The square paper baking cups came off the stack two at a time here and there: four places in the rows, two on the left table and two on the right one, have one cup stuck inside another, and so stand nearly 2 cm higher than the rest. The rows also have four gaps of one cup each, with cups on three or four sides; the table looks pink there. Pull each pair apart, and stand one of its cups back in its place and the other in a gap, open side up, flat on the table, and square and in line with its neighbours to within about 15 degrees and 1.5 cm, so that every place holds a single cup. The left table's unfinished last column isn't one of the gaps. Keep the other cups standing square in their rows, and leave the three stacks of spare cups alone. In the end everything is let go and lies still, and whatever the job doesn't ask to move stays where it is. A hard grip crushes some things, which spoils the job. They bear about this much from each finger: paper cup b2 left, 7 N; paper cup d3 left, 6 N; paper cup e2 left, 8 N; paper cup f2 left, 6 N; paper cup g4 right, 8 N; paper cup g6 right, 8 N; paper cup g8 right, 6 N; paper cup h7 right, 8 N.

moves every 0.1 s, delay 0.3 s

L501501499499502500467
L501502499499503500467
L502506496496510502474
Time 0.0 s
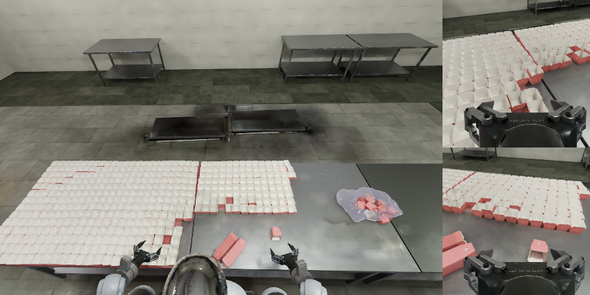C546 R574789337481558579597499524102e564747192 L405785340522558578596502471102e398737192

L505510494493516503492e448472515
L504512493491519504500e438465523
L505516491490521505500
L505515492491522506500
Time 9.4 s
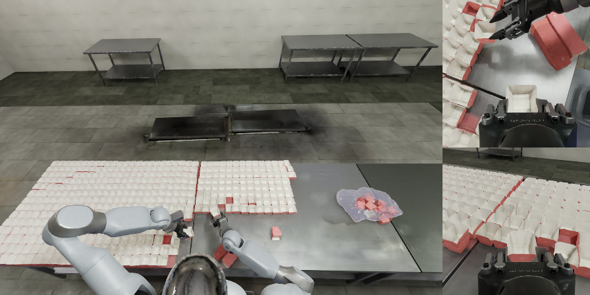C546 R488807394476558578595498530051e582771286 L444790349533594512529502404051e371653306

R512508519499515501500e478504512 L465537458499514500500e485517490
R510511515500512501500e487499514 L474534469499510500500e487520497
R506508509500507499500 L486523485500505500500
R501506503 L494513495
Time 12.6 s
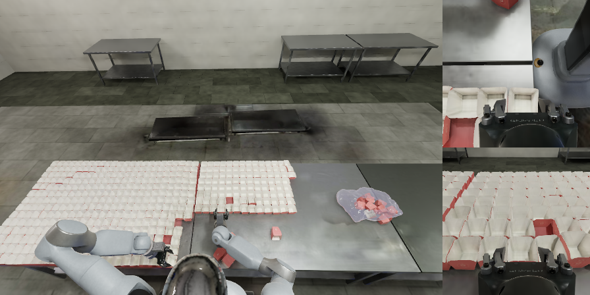C546 R495822407502558582600498499060e569773295 L424822326534594500499501400061e360669302

R508464501496499501507 L510463507500496496508
R515464499491499501507 L518463513500492493508e493489472
R529470499485501501506 L528475525501487489506e486510477
R534481496480500501500e518482520 L536486532502483487500
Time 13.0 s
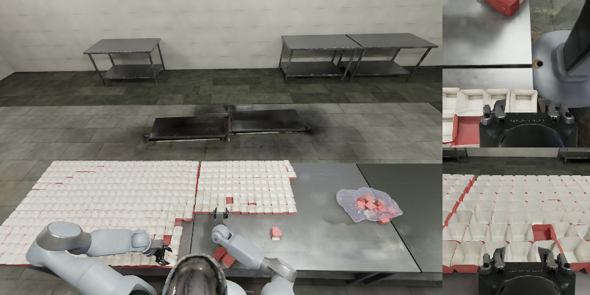C546 R495815406501561579600498500062e571772296 L425811327536593501501500400063e359666297

R541487498479501500500e523475526 L538495537504481486500
R544489501480501499500 L538498537504481486500
R539493500481500499500 L538500535505481486500
R541495501482500498500e538440538 L539499537506482487500
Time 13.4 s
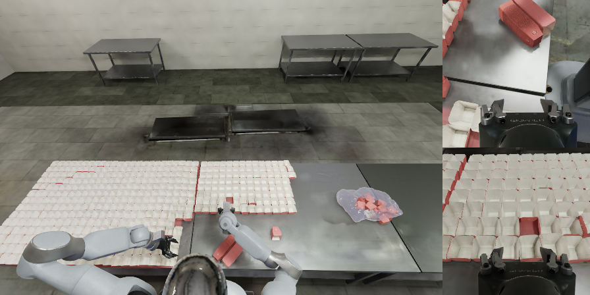C546 R508809402500581558600500500067e578764302 L439803339550586513524501403068e355670292

R529496503489501497500e526453527 L539500534506482487500
R520496505495501497500 L539499536507482487500e509526531
R505500500 L537501532508483489500e513528534
R503499501 L536500532508483490500
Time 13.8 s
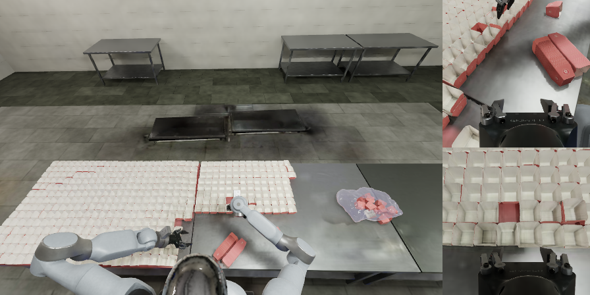C546 R521807400500593536600500500067e588750313 L455803355559573535550501413068e355682298

Re510479508 L527500520505488492500
Re512474510 L517501512504493495500
R505497503 L505501506502497498500
R502499501 L502501501
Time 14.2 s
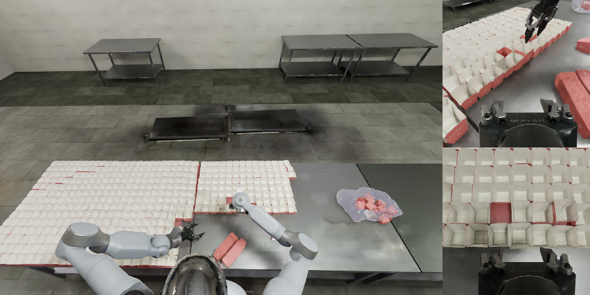C546 R521808399500594533600500500067e591744316 L470803366559559555568500427068e360691310

Le502497503
hold
hold
hold
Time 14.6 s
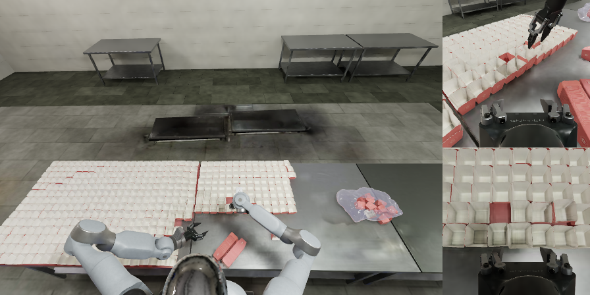C546 R522808400501594534600499501067e593740318 L471803368559557557570500429068e362694314

hold
hold
hold
hold
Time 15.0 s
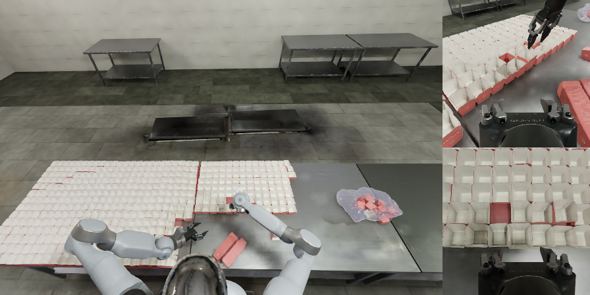C546 R522807400501594534600499501067e593739318 L471803368559557557570500429068e363693314

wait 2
R499503501
R498505503
R498516509e497491508
R496526513e494490511
R501530517
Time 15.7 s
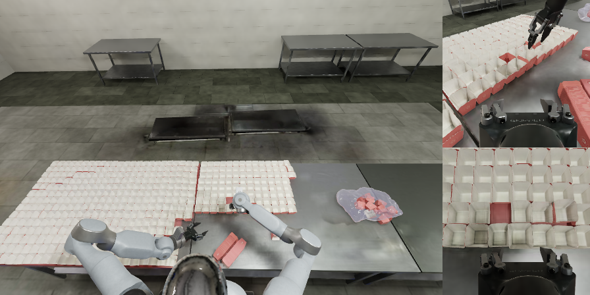C546 R522808401500594534600499500067e592738319 L471803368559557557570500429068e363693314

R501530517
R502521511
R502514504e499487508
R501505502500501500481e503481510
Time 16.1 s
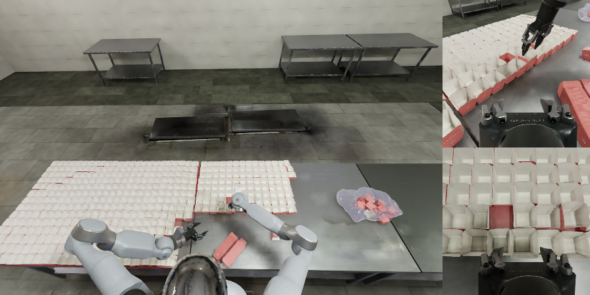C546 R521818407500594535600500501067e590736322 L471803368559557557570500429068e363693315

R503499502501500499481
R503499501500500499486
hold
hold
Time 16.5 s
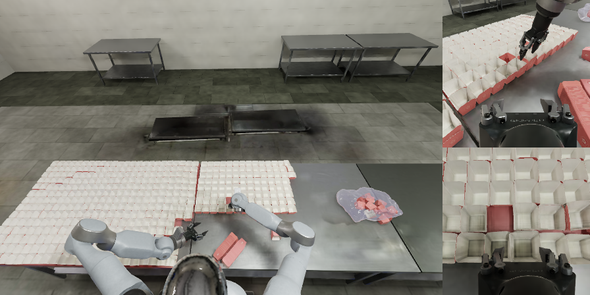C546 R521821408500594534600500500052e589734325 L471803368559557557570500429068e363693315

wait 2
R500497500
R500493500
R500476500
R499461501e510473506
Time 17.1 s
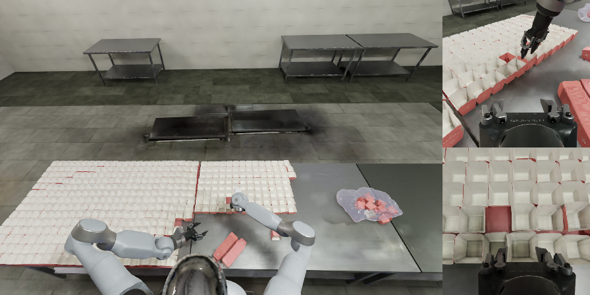C546 R521821408501594534600499500051e590732325 L471803368559557557570500429068e363693315

R493452500502497501500e511466508
R490452496502494500500
R478469484501487500500
R468482477501482500500
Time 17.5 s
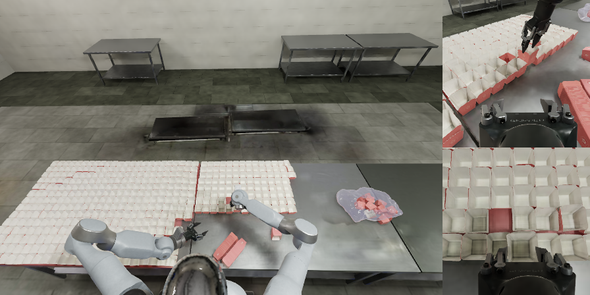C546 R521809408500594534600499501051e591727326 L471803368559557557570500429068e363693315

R463493471500480500500e499482506
R462497471500479500500e497479509
R463497472501479500500
R462499470500479500500
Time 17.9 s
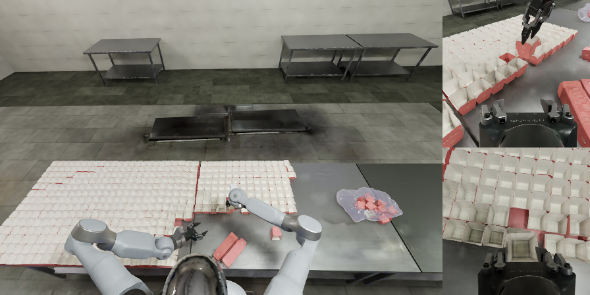C546 R509801399493594533597500522051e592719328 L471803368559557557570500429068e363693315

R461500469500479500500e486463516
R463498472501479499500
R468498474501480499500
R469499474500482500500e479469513
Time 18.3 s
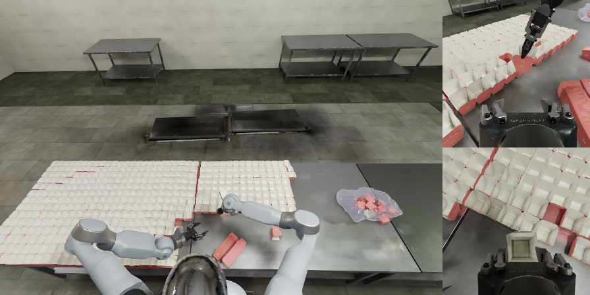C546 R493801388482594529587501550051e589711333 L471803368559557557570500429068e363693315

R481499484501488499500e482472510
R490499492501494499500
R497500497
R498499499e497494501
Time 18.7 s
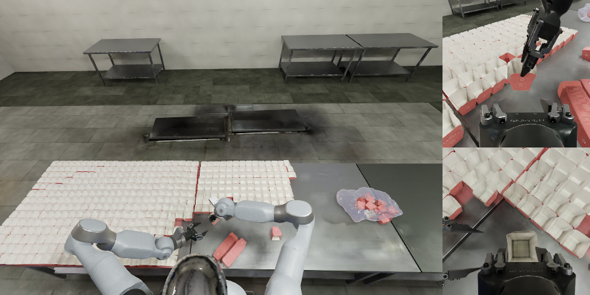C546 R481800379476594525572500569051e583699338 L471803368559557557570500429068e363693315

Re497494501
hold
hold
hold
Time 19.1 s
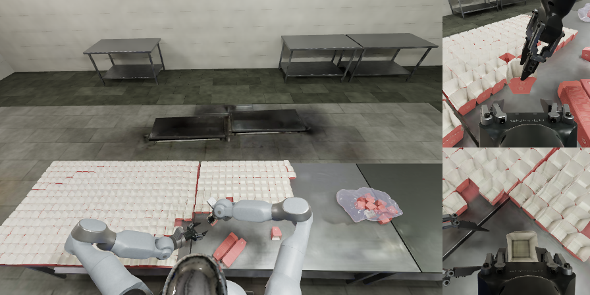C546 R481800379476594525571499570051e581696339 L471803368559557557570500429068e363693315

hold
L502500502
L503500504
L510500511
L516501517e519498523
L520500521e522497526
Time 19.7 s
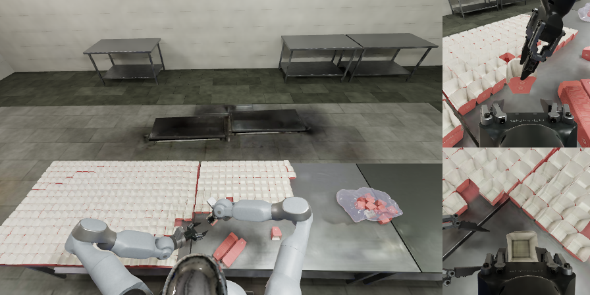C546 R481800379476594525571499570051e580695339 L471803369558557557570500429068e365693317

L519500521
L512499515
L507500508
L502501502500500501481
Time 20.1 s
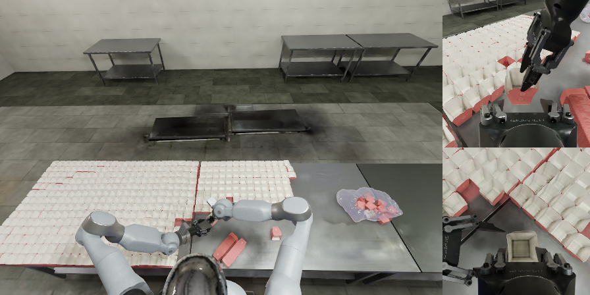C546 R481800379476594525571499570051e580695339 L479803376559557557570500429068e370693323

L501500500500500501481e507494506
L500500499500500500486e505494505
hold
hold
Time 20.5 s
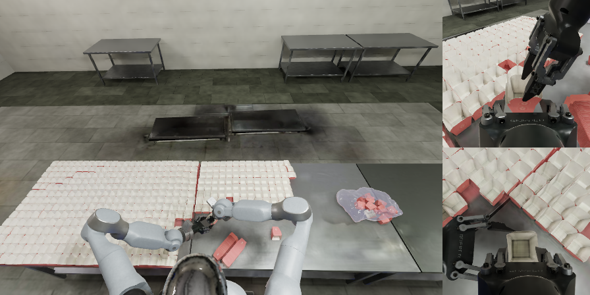C546 R481800379476594525571499570051e580695339 L480804377558558558570500429053e373693326

hold
hold
R500499499
R500497500
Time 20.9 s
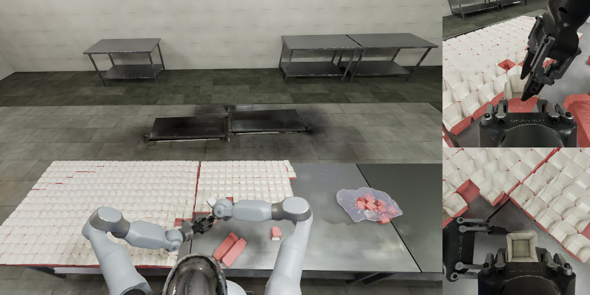C546 R481800379476594525571499570051e580694339 L480803377558557558570500429051e374692327

R500490499e494476501 L500501499
R500483500e493466500 L499503500
R500478501 L499507500e507499506
R501480502 L500510499e510500509
R503486504501501500500e495475497 L495509497499499500500
R505491507501503500500e493472497 L490506497500497500500
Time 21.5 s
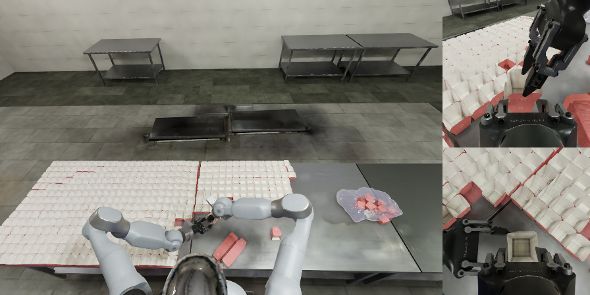C546 R480794378476594524571500570051e578686339 L480804377558557558570500429051e375692327

R518496515501508499500 L472504488500491500500
R527499521500514499500 L458502479499486500500
R535500528500518500500e508489493 L446503471498483500500
R537499531501520500500e508488493 L445500470499482499500
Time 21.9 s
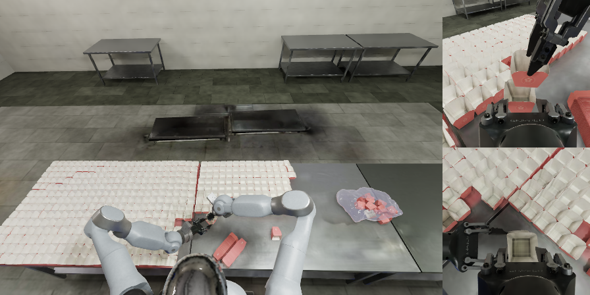C546 R483791380477594526574500567051e578678338 L474806377554556562575501434051e373692325

R540499533501520499500 L442501470499481499500
R539500532501520500500 L442501470499481499500
R538508532501521500500 L441501470499481499500
R538517531501520499500 L442501471499481499500
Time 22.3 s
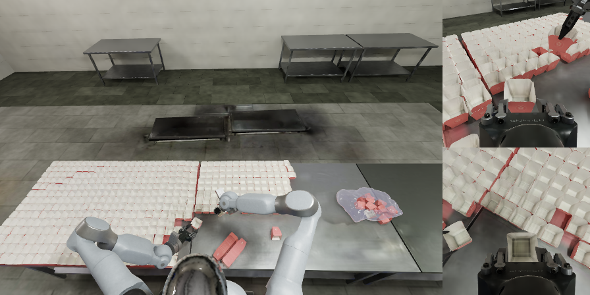C546 R497791389485594530589500545051e581676336 L450807368536557574590501456051e362694312

R538530529500520499500 L442501472499481500500
R539538529500520500500 L442502474499481500500e480505440
R533540523500516500500e507539503 L455506479499485499500e487506455
R526537517500512500500e507541502 L466509484500489499500
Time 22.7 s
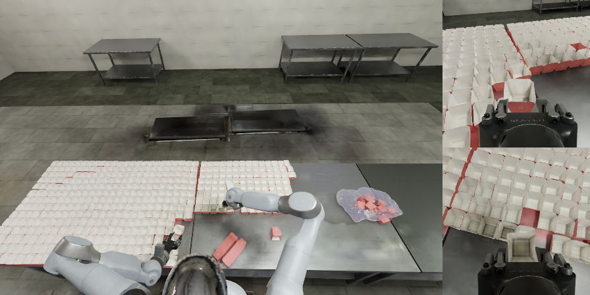C546 R511797401494594534598500518051e584681335 L424807358514557581598501483051e352695295

R512524510500507500500 L483506493501495500500
R506513506500503500500 L492507495
R501503504 L500502500
R502501502
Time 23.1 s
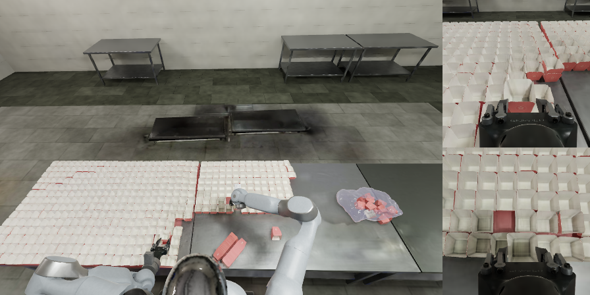C546 R521811407500594534600499501051e585691336 L409810352500557582600500499051e347697282

R501500502e502505499
R501500502
hold
R502499502
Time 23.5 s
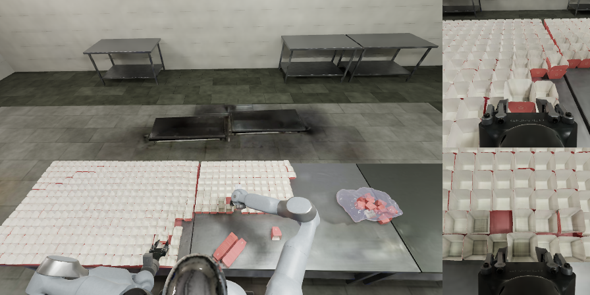C546 R521811408500594534600500501051e585693337 L408811352500557582600500499051e348697283

R502499502
R502499502
hold
hold
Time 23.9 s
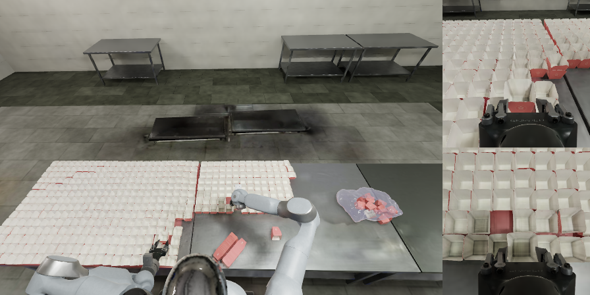C546 R521812408500594534600500501051e585694336 L408811352500557582600500499051e348697283

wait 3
R500502500 L502502501
R501504501 L504503501
R501511501 L503511501
R501517501 L502517500
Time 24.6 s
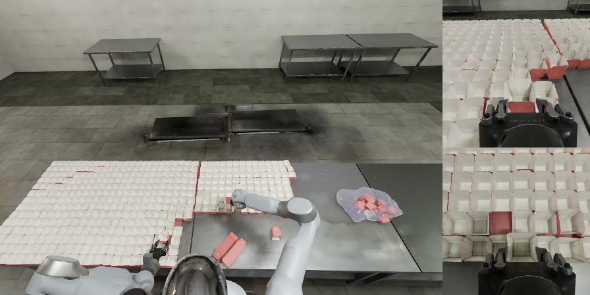C546 R522811408500594534600500501051e585695336 L409810352501557582600500499051e348698285

R500522499e498520501 L500521500
R500523498e498522501 L498523499
R499521497 L497521499
R500516499 L497517499
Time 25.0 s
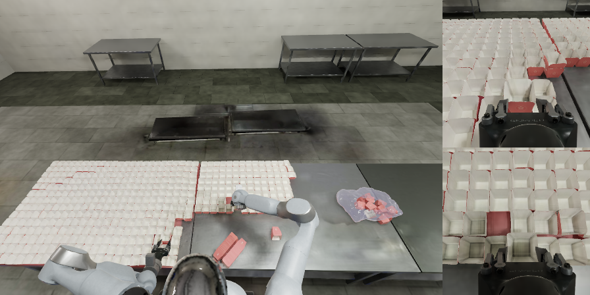C546 R522817409500594535600499501051e585698337 L411816353501557582600500499051e351701294

R498509500500501500510 L498510499499499500511
R499505499500501499510 L498504499499499500511
R499502499500500500508 L499501499500500500508
R499501499
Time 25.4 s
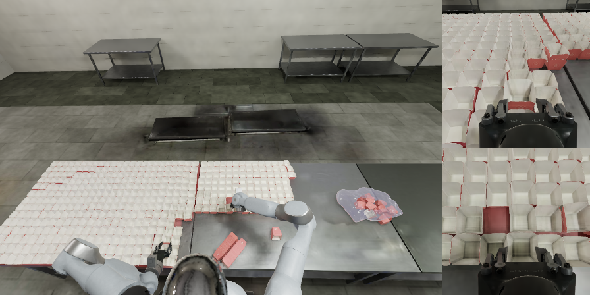C546 R522823409500594534600500500053e584703337 L410822353501557582600500499053e354705301

L499501498
L499501498
hold
hold
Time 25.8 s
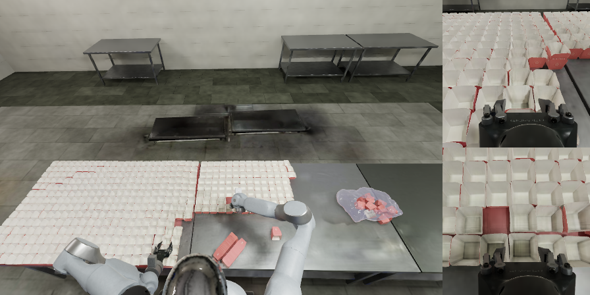C546 R522823409501594535600499500060e584703337 L411822353501557582600500499061e355705301

R499497499 L500498499
R499494499 L500495499
R499479500 L501482500
R499466500 L501472501
R491458496504496501507 L511468511494500499508
R485459487507491501507e520488489 L519468521489500499508
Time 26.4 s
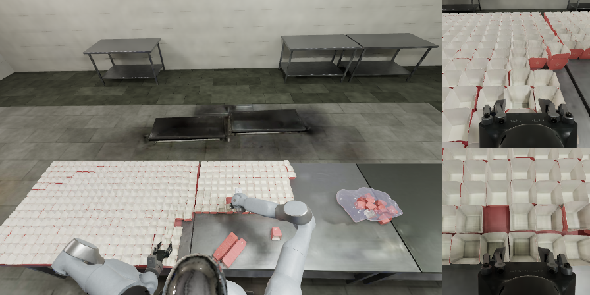C546 R522821408501594533600499500060e585701336 L410819353500557582600501499061e353702297

R476473474510486501506e523498486 L533471540486500498506
R469485466512483503500 L539483548481500498500
R465496458512480504500 L544486559480502499500
R467501457513480504500 L539491561480502500500
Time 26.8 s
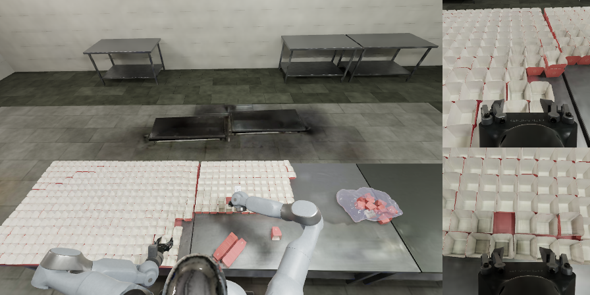C546 R518806405497590543599498510067e591697333 L414811358498571570600501502068e352693294

R468503456512481505500 L534493559482501500500e538486555
R468503455511481506500e515518487 L528495556483500500500e539492548
R469502457511481507500e516520486 L517498538489499500500
R469503457510481508500 L507496527496499500500
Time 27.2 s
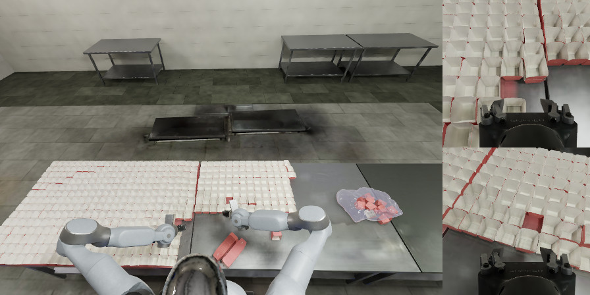C546 R504804391478579558593498537067e597699328 L433808378500590544600500499068e364685314

R471502460509482508500 L501501508
R473502463509483508500 L501499504
R482503473506488506500e506515492
R490504482503493504500e506512493
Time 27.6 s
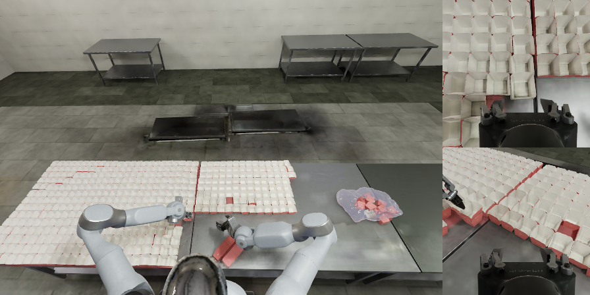C546 R491804377454565561579498561067e602705324 L438808388500594534600501499068e373683324

R495500493501497502500
R498499498
hold
hold
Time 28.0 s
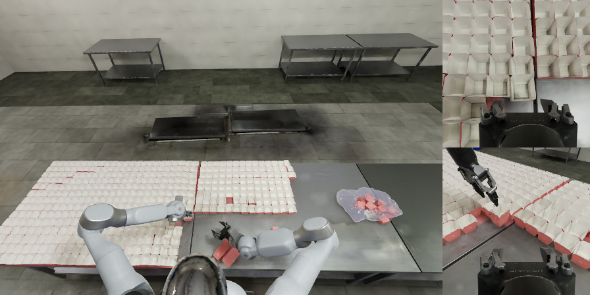C546 R485804369443558558571499571067e603709322 L438808388500594534600501499068e373683324

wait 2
L500503501
L500505503
L499515509
L499524514
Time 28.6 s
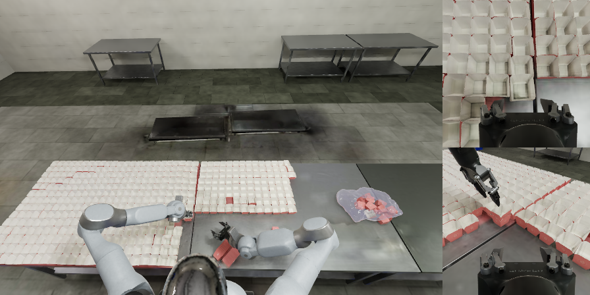C546 R485804369443558558571499571067e603709322 L438808388500594534600500499068e374684325

L498529516
L497528517
L496519513
L496511508
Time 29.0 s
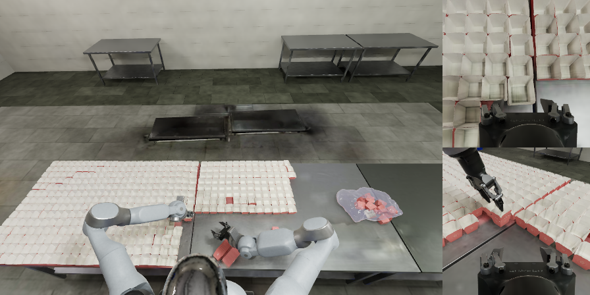C546 R485804369443558558571499571067e603709322 L439816392501594533600500499068e377687328

L498504504501499500481
L499501501500500500481
L499500500500500500486
hold
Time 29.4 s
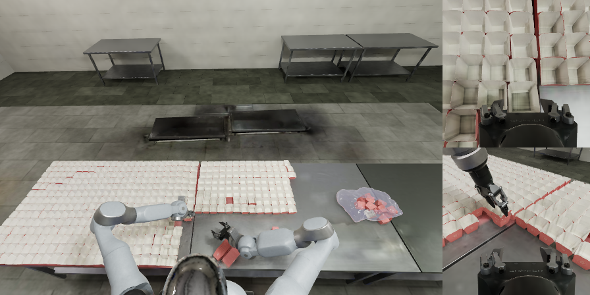C546 R485804369443558558571499571067e603709322 L438821395500594534600500499064e379690331

hold
hold
hold
L499496501
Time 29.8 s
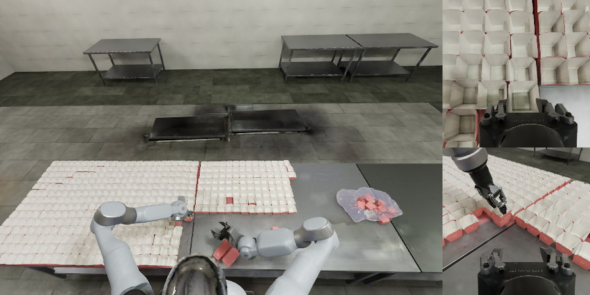C546 R485804369443558558571499571067e603709322 L438821395500594534600500499052e379690331

L499492501
L500476500
L501463498
L508455499501503500500
L513456496500506500500
L524470491500513500500
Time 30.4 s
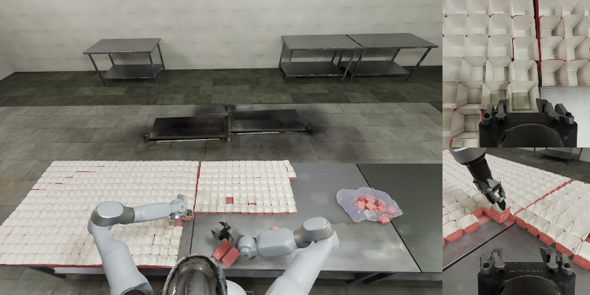C546 R485804369443558558571499571067e603709322 L437813395500594534600500500052e378686329

L531483490500518500500
L536496484499520500500
L536498486500520500500
L537499485500521500500
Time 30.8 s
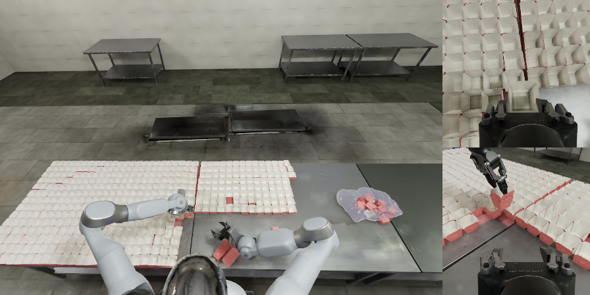C546 R485804369443558558571499571067e603709322 L445801393505594534599500484052e376679326

L537499486500521500500
L537500486500521500500
L536500486499521500500e523486513
L533501486499519500500e526482513
